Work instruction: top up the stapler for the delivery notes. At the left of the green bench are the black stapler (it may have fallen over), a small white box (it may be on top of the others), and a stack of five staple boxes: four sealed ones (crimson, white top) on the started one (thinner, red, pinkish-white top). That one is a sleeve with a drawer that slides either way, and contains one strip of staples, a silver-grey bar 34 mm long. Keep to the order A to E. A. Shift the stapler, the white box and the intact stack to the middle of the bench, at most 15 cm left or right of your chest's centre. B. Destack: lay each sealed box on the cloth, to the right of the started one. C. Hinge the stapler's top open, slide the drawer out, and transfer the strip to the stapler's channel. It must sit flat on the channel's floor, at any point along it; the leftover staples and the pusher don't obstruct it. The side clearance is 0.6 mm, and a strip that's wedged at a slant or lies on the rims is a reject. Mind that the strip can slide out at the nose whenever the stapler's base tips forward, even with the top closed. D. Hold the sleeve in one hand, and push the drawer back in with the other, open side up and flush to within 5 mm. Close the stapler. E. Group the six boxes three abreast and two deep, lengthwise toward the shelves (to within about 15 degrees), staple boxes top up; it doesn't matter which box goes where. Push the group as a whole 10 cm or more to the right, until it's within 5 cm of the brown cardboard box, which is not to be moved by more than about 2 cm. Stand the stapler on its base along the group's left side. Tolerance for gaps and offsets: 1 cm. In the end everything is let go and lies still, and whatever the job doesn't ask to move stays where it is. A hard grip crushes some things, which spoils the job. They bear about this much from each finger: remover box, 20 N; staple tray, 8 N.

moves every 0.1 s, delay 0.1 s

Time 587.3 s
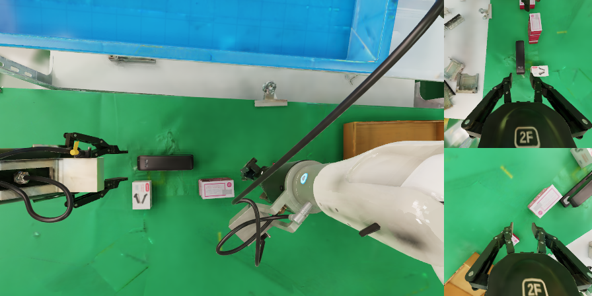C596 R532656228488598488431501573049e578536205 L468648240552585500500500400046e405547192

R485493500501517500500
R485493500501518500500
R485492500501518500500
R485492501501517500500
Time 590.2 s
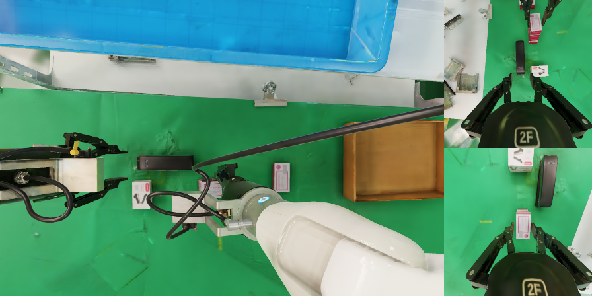C596 R513657226483599499495500600041e574536206 L468648240552585500500500400046e405547192

R500500500500500500487
R500500500500500500490
R500500500500500500491
R500500500500500500494
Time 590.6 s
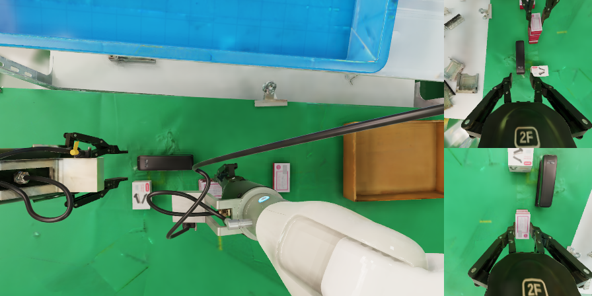C596 R513657226483599499495500600035e574536206 L468648240552585500500500400046e405547192

R500500500500500500494
R500498500500498500504
R500496500
R503493500500492500500
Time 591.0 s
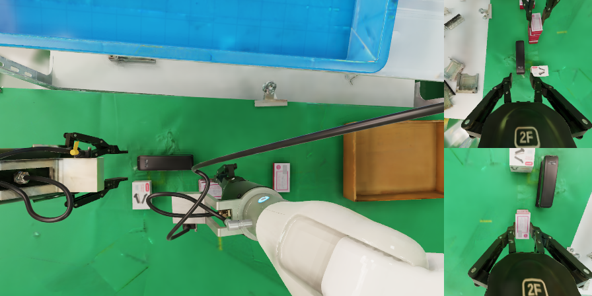C596 R513656226483599498494501600035e575536206 L468648240552585500500500400046e405547192

R504492499500486500500
R510494498500485500500e507503497
R514496496500483500500e511505496
R519500494500483500500
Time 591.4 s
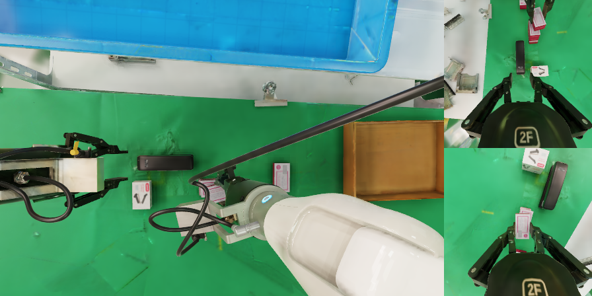C596 R516654225484599495472500596035e576536206 L468648240552585500500500400046e405547192

R518500493500483500500
R518500492500483500500
R517499493500483500500
R518499493499483500500
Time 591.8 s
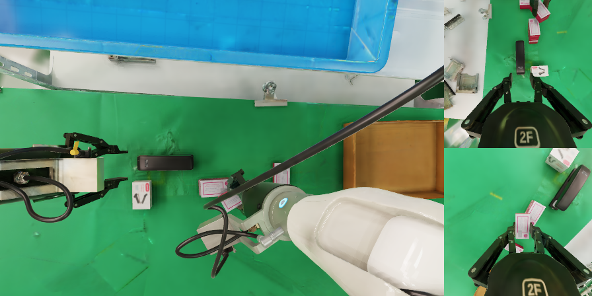C596 R524654222486599491447500585035e580536204 L468648240552585500500500400046e405547192

R518500493499483500500
R518501494500483500500
R517503493500483500500
R517505493500483500500
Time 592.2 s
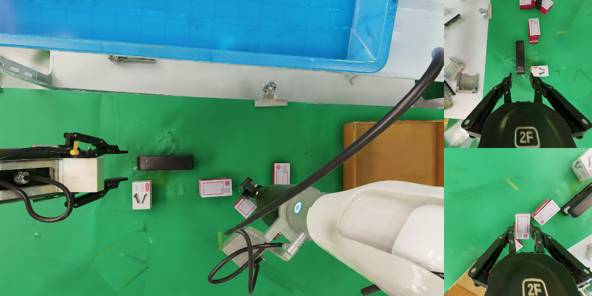C596 R532655220489599488424500565035e583537203 L468648240552585500500500400046e405547192

R518507493499483500500
R519508493499482500500
R518507492500483500500
R518507492500483499500
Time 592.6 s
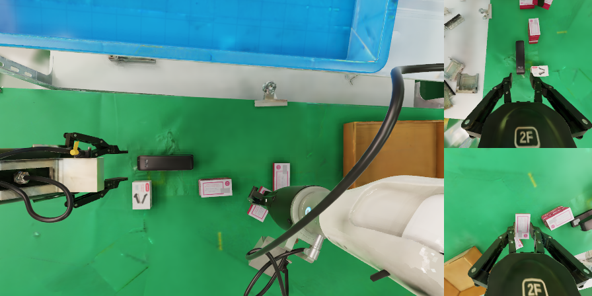C596 R539657217492599485409499542035e585538202 L468648240552585500500500400046e405547192

R519508493500482499500
R518508493499482500500
R519508493499483500500
R517508494500485499500
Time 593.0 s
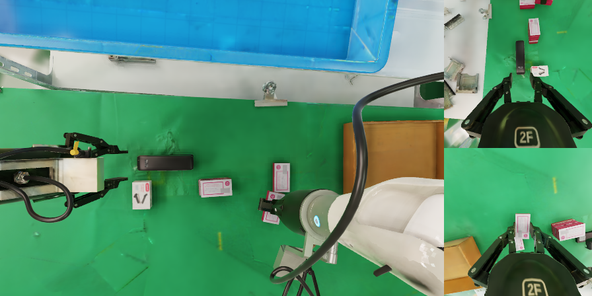C596 R545660215496599483402499519035e586539201 L468648240552585500500500400046e405547192

R515509494500487499500
R509506496500491500500
R506507498500496500500
R503508499500497500500
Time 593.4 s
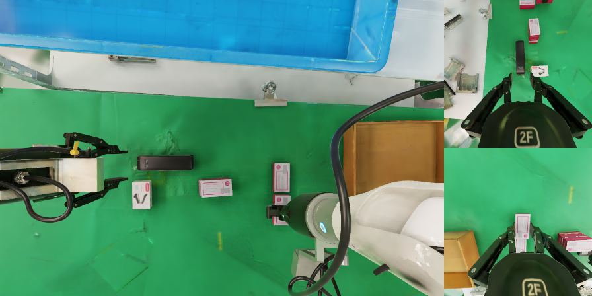C596 R550663213499599483400500502035e587541201 L468648240552585500500500400046e405547192

R503508499
R502508500500498500500
R501506500
R501506500
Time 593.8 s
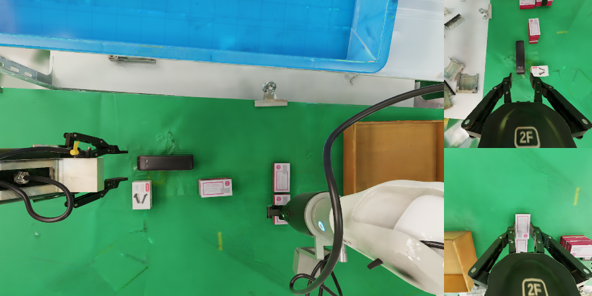C596 R551666213500598483400500500035e587543200 L468648240552585500500500400046e405547192

R500507501
R500505500
hold
hold
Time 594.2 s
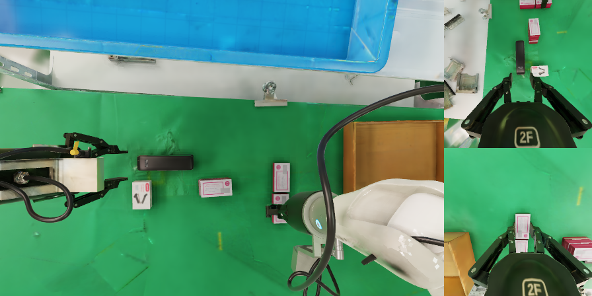C596 R550668213500598483400500499035e586544200 L468648240552585500500500400046e405547192

hold
R501500500500500500514
R501500500500500500505
hold
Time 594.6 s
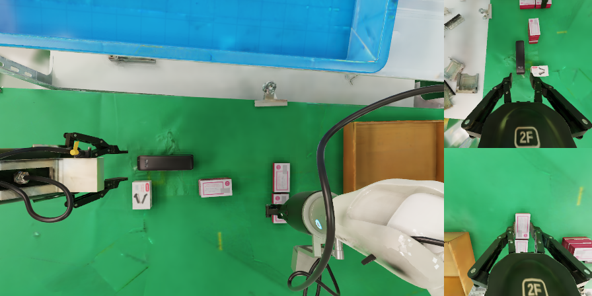C596 R550668213500598483400500499042e586544200 L468648240552585500500500400046e405547192

hold
hold
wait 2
R499496500
R499492500
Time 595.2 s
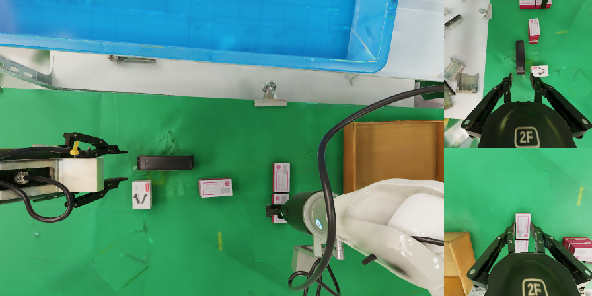C596 R551668213500598483400500499040e587543200 L468648240552585500500500400046e405547192

R495487502500506500510
R491485504500510500510
R487488506501514500507
R484492506501517500500
